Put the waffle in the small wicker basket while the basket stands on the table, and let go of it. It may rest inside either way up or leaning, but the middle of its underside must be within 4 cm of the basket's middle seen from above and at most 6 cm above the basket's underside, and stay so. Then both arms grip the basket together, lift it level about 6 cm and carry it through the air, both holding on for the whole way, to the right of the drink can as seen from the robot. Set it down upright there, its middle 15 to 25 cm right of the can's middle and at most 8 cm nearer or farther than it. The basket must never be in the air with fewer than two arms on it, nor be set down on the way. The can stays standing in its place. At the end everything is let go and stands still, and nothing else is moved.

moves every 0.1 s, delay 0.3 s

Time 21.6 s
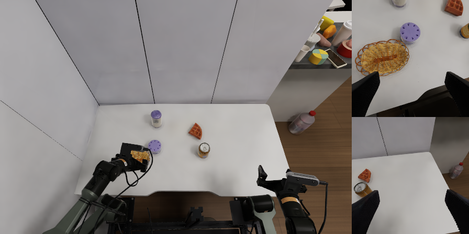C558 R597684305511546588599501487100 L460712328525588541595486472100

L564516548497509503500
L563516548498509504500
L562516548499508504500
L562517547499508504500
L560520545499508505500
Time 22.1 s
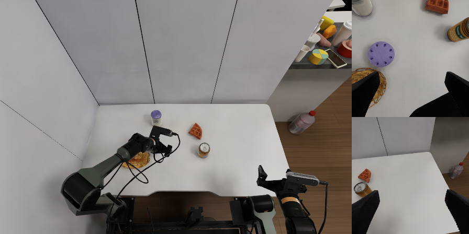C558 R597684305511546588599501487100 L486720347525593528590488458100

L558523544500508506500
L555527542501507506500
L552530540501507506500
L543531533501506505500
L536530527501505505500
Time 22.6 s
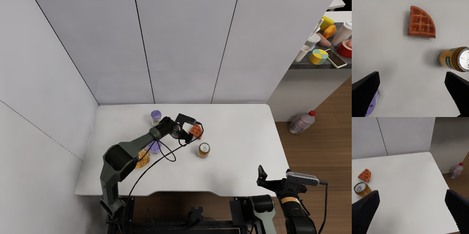C558 R597684305511546588599501487100 L511728368522594525585494448100

L526525519501504504500
L520520514501504503500
L512511507501503502500
L507504502
L504500499
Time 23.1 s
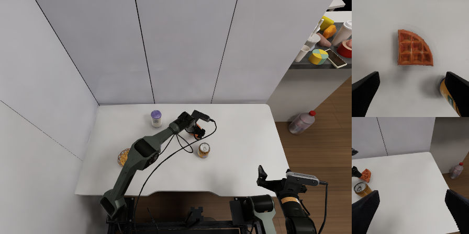C558 R597684305511546588599501487100 L525741380518595525583499444100

L503499499
L503499499
L502500499
L501501499
hold
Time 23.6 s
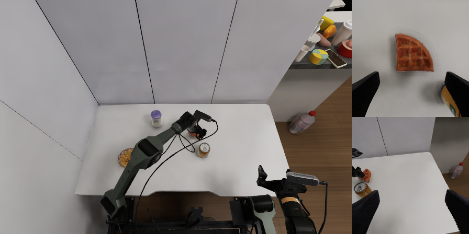C558 R597684305511546588599501487100 L527742381518595526582500443100

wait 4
L502507500
L504515500
L507527503
L510535507500498499500
L510535510
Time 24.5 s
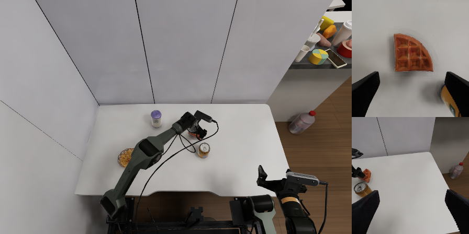C558 R597684305511546588599501487100 L527744380517595525581501442100

L510531511
L508520509
L507513509502498498500
L505505507502498498500
L504500506502499498500
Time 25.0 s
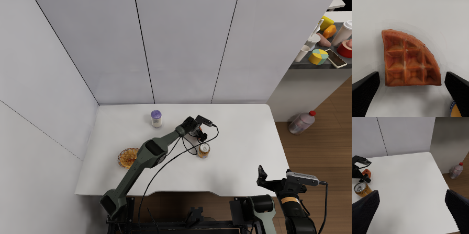C558 R597684305511546588599501487100 L529759382516596524581501442100

L503498504501499498460
L503498504501499498460
L503498503501499498465
L502499502501499498472
L502499502501499498473
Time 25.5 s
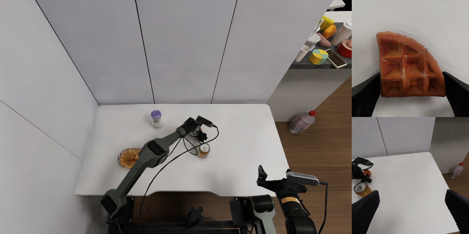C558 R597684305511546588599501487100 L530760383516596525582501442080

L501499501500499499473
L499500500500499500473
hold
hold
hold
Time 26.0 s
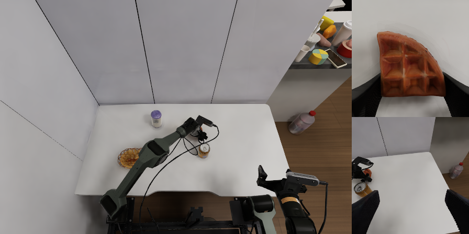C558 R597684305511546588599501487100 L531760384517595526582501443078

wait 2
L500486500
L499474500
L485458492499498500490
L472446486499495500490
L452451477499490500490
L439463471498486500490
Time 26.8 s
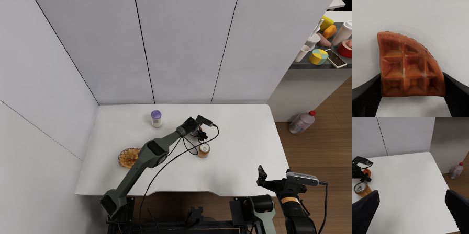C558 R597684305511546588599501487100 L529756382516596525582501443078

L430478469498484500490
L428486468498483500490
L429490467498483500490
L429492467499483500490
L429493467499483500490
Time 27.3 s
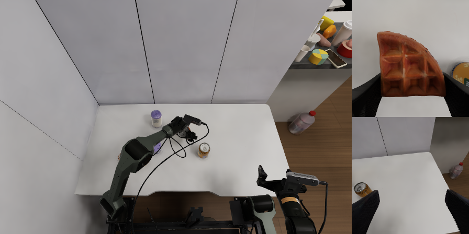C558 R597684305511546588599501487100 L505741369511597523591500458078

L429494467499484500490
L429495466498484500490
L429495466498484500490
L430496466498484501490
L431497466498484501490
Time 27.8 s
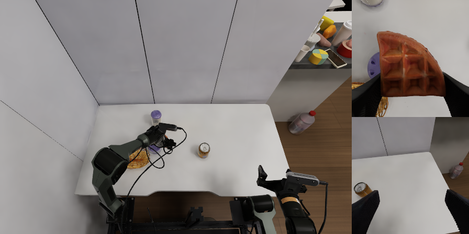C558 R597684305511546588599501487100 L474738354504598522598500481078

L440499469498487500490
L448501473498491500490
L463505481499495500490
L475507487
L487505494
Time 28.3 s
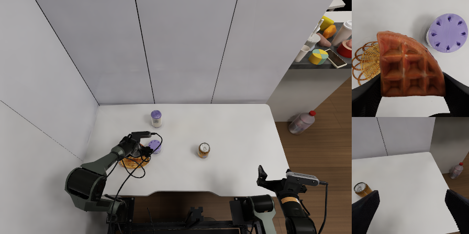C558 R597684305511546588599501487100 L446737340498598519600501504078

L495502498
hold
hold
hold
hold
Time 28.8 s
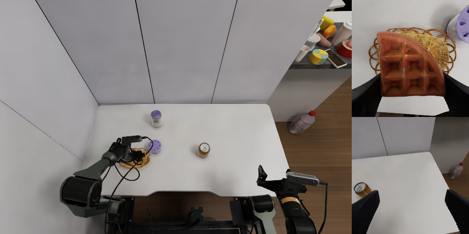C558 R597684305511546588599501487100 L440738336497598519600502505078

hold
hold
hold
hold
L501510500
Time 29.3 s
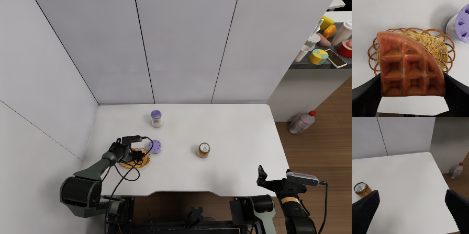C558 R597684305511546588599501487100 L440738336498598519600501505078

L502520501
L502530501
L500537500
L500532500
L500524500
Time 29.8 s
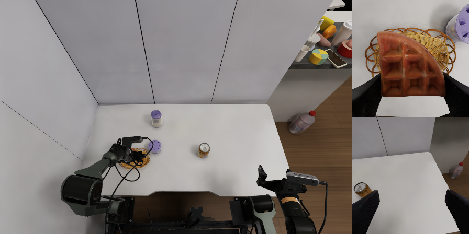C558 R597684305511546588599501487100 L440743337499598520600500505078

L500514500
L500508499
L500506499499500500518
L499505498498500500518
L499505497498500501513
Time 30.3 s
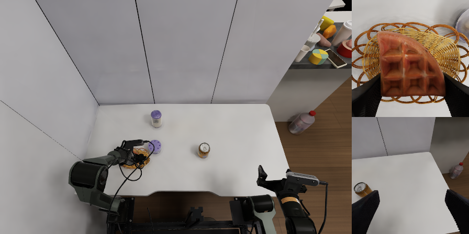C558 R597684305511546588599501487100 L440751337499598520600500506078

L500505497
L500504498
L500502499
hold
hold
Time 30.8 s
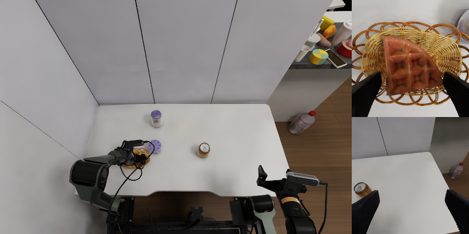C558 R597684305511546588599501487100 L440752337498598519600501506094

hold
R492504504497496504460 L500488500
R484507508493492507460 L500476500
R468514514486486512460 L495467501499501496500
R456519517480482516469 L491463502498501492500
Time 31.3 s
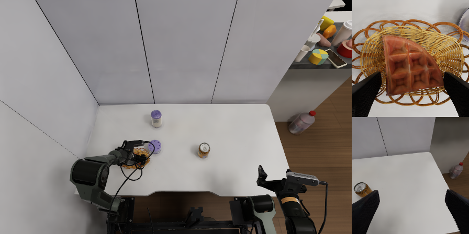C558 R597684305511546588599501487085 L440752337498598519600501506094

R444523516475480518482 L483470502497501488460
R435524515472479518494 L478476503497501485460
R429523513471482515500 L471486504496502482460
R425521513472485512500 L467491505496503479476
R423520513475490509500 L464499506496503478489
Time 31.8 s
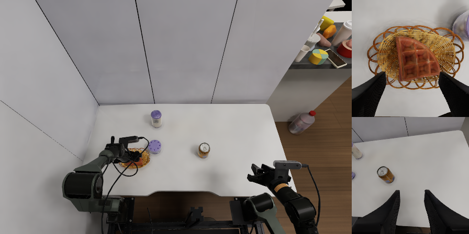C558 R579693311479569569598520509035 L435741336507599514599492507060

R422520513477494506500 L462504505495503476500
R423521515482497503500 L469504504497503481500
R423521515485499502500 L476503503499503486500
R422522515488501502500 L488499503500502492500
R423522516490503501500 L496497502501501496500
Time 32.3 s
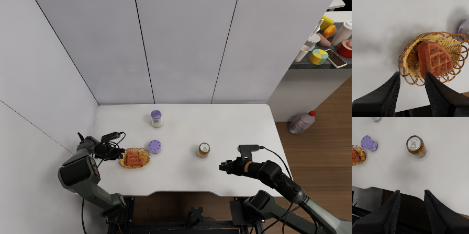C558 R549704316463587534593534514035 L418742339534594506594466508037

R423524517493504502500 L501496502
R423523518495505502500 L501496502
R424524519497505502500 L501496502
R424525520498506502500 L501496502
R425526520499506503500 L501497502
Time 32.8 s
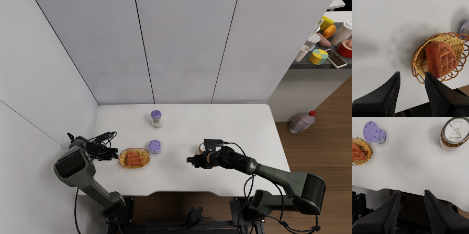C558 R518716323465591520594535505035 L415743339539592505592461507037

R426527520499506504500 L500498502
R429529519500506504500 L500498501
R432531519500506504500
R441530517501506504500
R449527515501505504500
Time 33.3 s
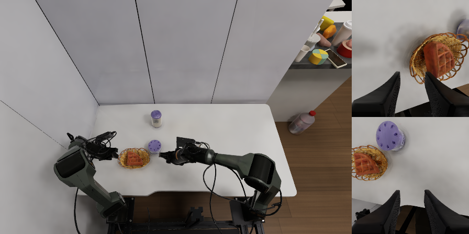C558 R487728331465592520593537495035 L416742339540591505591460506037

R462521511501504503500
R470516509501503503500
R482507505501502502500
R490501503
R495498502
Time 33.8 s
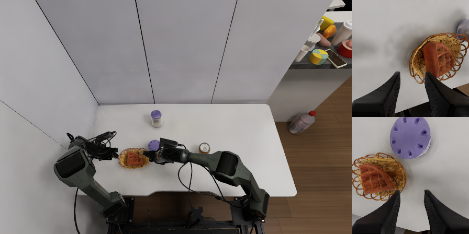C558 R469741336464591522591539488035 L416742339540591505591459506037

R496497501
R497498501
R497498501
R498498501
hold
hold
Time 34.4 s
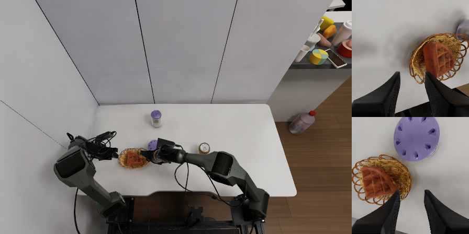C558 R466742337463590523591540487035 L416742339540591506591460506037

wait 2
R496506499 L503507500
R491512499 L505514500
R487521501 L510525501
R485528504 L514535500
R486528506 L516537500
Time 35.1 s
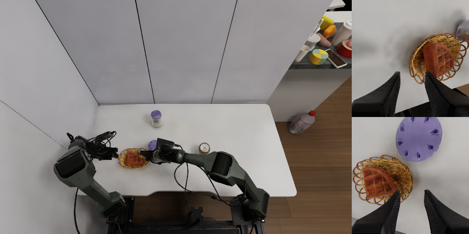C558 R465743337463590524591540488035 L415742340540591507591460507037

R488526506 L514535500
R491518506 L511527499
R493512506 L509521498
R496506504500500501495 L507514497499501500495
R498502504500500501495 L505510496498501500495
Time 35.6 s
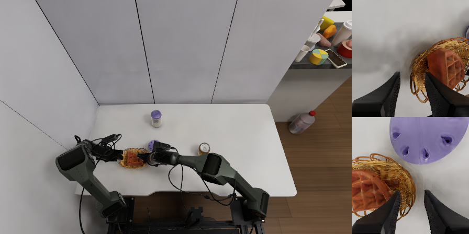C558 R460755338464590523591540488035 L420754341540591507591460507037

R500500503501500501490 L504508496498501500490
R500499503501500501490 L504507495498500499490
R501499503500500500490 L503507495498500500490
R502500502500500500490 L503507495498501500490
R502500502500500500490 L502506496498501500490
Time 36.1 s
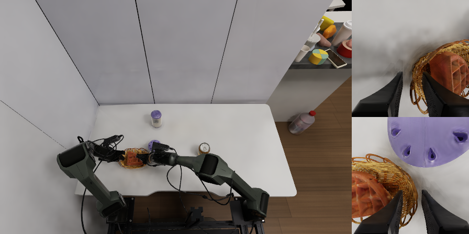C558 R458756339463590524591541489023 L421755341540591508591460507025

R502500501500500500492 L501504498499501500492
R501500500500500500494 L501503498499500500492
R501500500500500500495 L501503498499500500495
R501500500500499499495 L500503498499500500495
R501500500500499499495 L500503498499500500505
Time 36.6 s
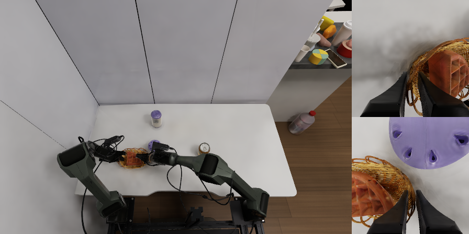C558 R459756340462590524590541488010 L422756341540591507591459507015

R501500500500499499505 L500503498
L500502499
L500502499
R501492499 L500495499
R501485499 L500487499
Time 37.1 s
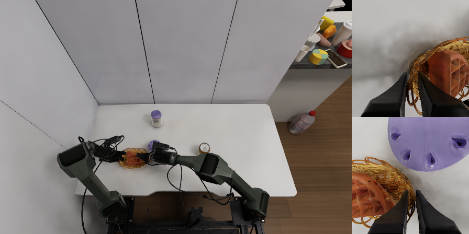C558 R459756340462590524590541488010 L422756341541591506591459507015

R501471498 L501473498
R501458498 L501459498
R515457492500498501500 L515458491501498501500
R529462487500496501500 L529462482501496501500
R544478485500493501500 L543477477501493502500
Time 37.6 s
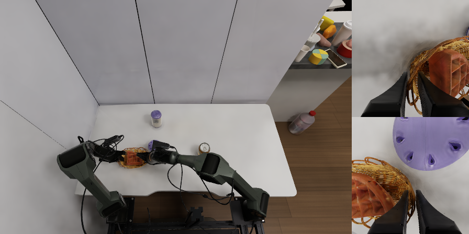C558 R460751340463590523591540489010 L423751340541591506590458508015

R551490486500491502500 L550488477501491502500
R554497490501490502500 L556495481501489501500
R555499494501491503500 L557496486502488501500
R556499497501492503500 L557496491502489501500
R556499498501493502500 L558496493503489501500
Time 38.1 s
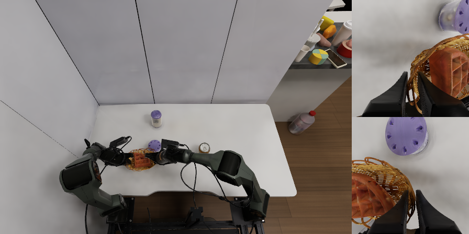C558 R478741333462591518592539497010 L441742329541591506590459514015

R557498497501495502500 L558496495503491501500
R558498495502496502500 L558495496503492501500
R559498493502499502500 L559495496503493500500
R559498492502500502500 L559495497503494500500
R560498491 L560496498503496500500
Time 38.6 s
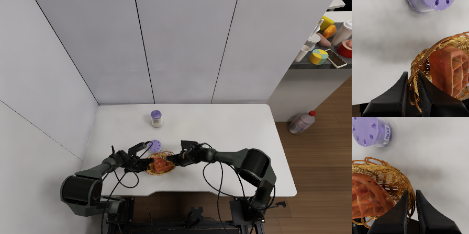C558 R504742330460590513591540506010 L467742323539592509589460521014

R560499490 L560497498502497500500
R561500489501502502500 L560497497502497500500
R561500488 L560498496501497500500
R561500489 L561498495500496500500
R561501490499499501500 L561499494499495500500
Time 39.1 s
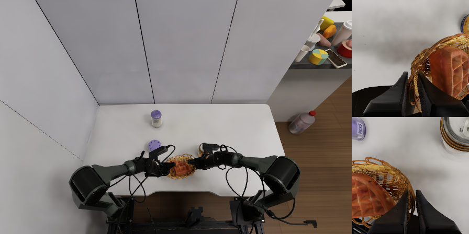C558 R529741327458589515591542507010 L493741319538592512589460521014

R560501493498497501500 L560499496499493500500
R559501496498495501500 L559498498499492501500
R558501502498494501500 L559497503499490501500
R558500507499492501500 L559497506499489501500
R557499516498491501500 L558496513499488501500
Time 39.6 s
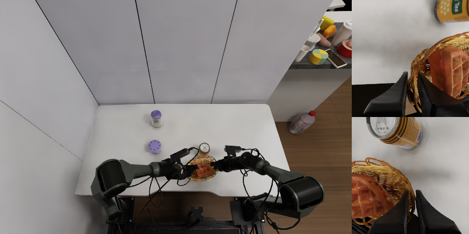C558 R556741325457589516590543508010 L520741316538591514588459523014

R555499522498490501500 L557496518499487501500
R552500527498489501500 L554495524500487502500
R550500530498489502500 L552495527500487502500
R548500532498489502500 L550495529500487502500
R546500533497489502500 L548494530500487502500
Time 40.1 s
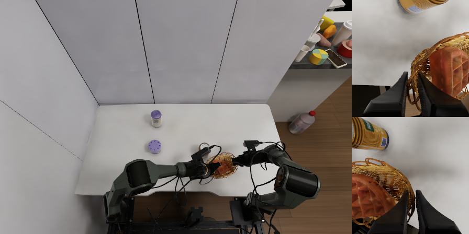C558 R581740333456589511589542519010 L547741320536591518585459534014

R539503529497490502500 L542497527500488502500
R534506525497490502500 L537501524500488502500
R523520516497493502500 L524515518500491502500
R513532508497495502500 L513527513500493502500
R504536502497497502500 L503531509500495502500
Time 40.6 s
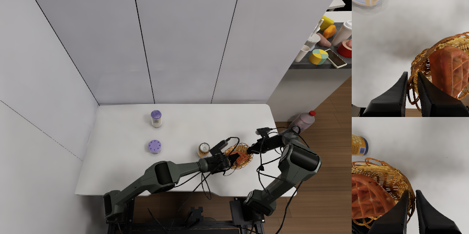C558 R602741348454589505585542532010 L570742330533592523579460546014

R501535499 L499530508500496502500
R499526499 L496523509501497501500
R498520500 L496517509
R498512499 L495509509
R497507499 L495503509
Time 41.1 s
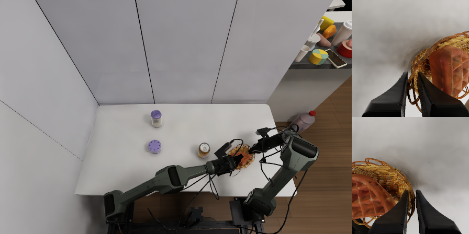C558 R605754350453588500583544535010 L574755331531592523578462550014

R497505498 L494502509
R497505498 L494502508
R497505498 L494502509
R497505498 L494502509
R498505498 L494502509
R498505498 L495502508
R499504498 L495502507
R499504498499501500523 L495502507501498501522
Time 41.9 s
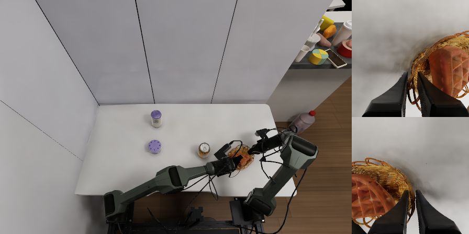C558 R605756351453588500582544536010 L575756331531592524577461550014

R499504498499501500523 L495502507500498501522
R499502499499501500513 L497500504500499501512
R501498503 L503494498
R501496503 L506491494
R501496503 L507491494
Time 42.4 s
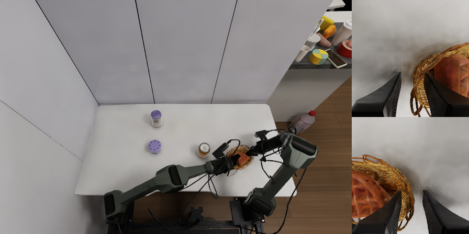C558 R605758349452588499582545535031 L571760335528593525577463552034

R501497503 L506492494
R501497503 L504495496
R501497502 L502497498
R501498501 L502497499
R500498501 L501497500
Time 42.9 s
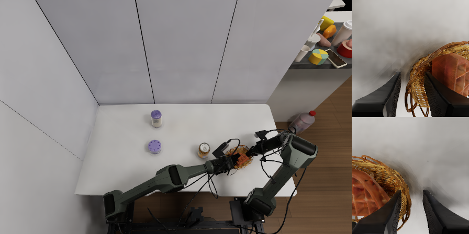C558 R605758349452588499582545534031 L572758334528593525577462552034

L501498500
hold
hold
hold
R502495499 L499493499
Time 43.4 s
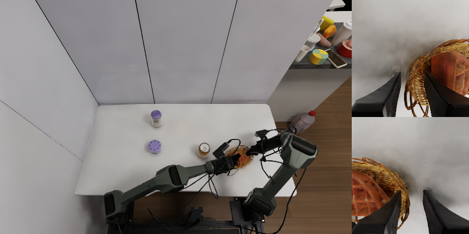C558 R605757350453588500583544534031 L572758333529592525577462551034

R505489499 L497488497
R511479499 L492477493
R517471498 L488470490
R520468496 L488468489
R519469495 L489468490
R515475495 L490476492
R512481495 L491483494
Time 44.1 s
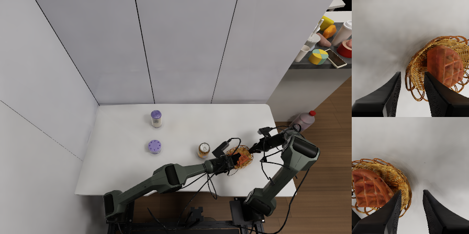C558 R609749351452588501583544535031 L570748331529592525577462551034

R508490496 L493493497
R505496496 L495500499
R503500497 L496504500
R503501497 L496504500
R503501497 L496504500
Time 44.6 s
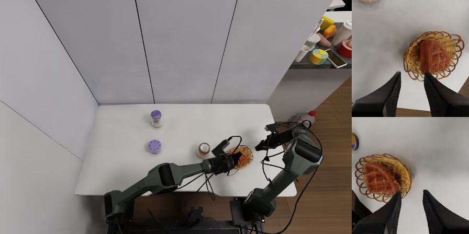C558 R613741351452588500582545535031 L568739329531592525577461550034

R503501497 L496504500
R503501498 L497503500
R502500498
R501500499
hold
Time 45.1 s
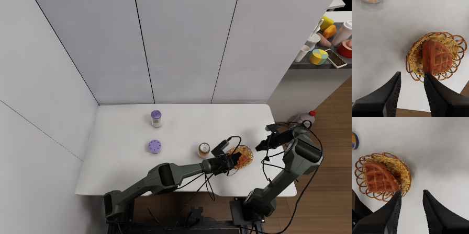C558 R613741350452588500582545535031 L567741328529592525577462551034

hold
hold
hold
hold
hold
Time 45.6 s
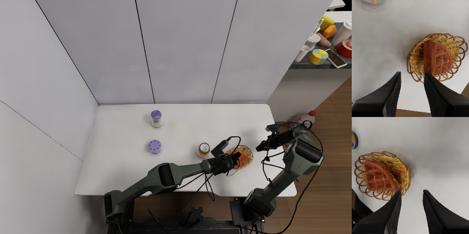C558 R613741350452588500582545535031 L567740329529592525577462551034

hold
hold
hold
hold
hold
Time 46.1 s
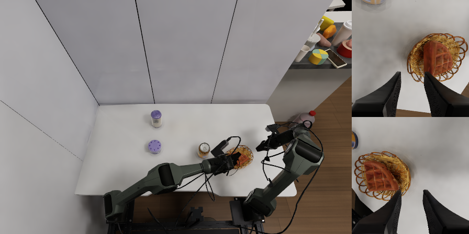C558 R613741350452588500582545535031 L567741329529592525577462551034

hold
hold
hold
hold
hold
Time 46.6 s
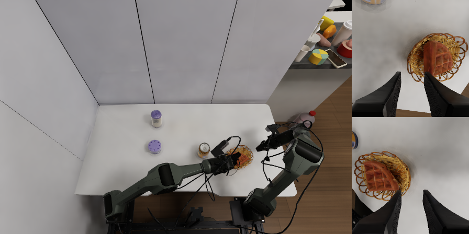C558 R613741350452588500582545535031 L567741329529592525577462551035

done
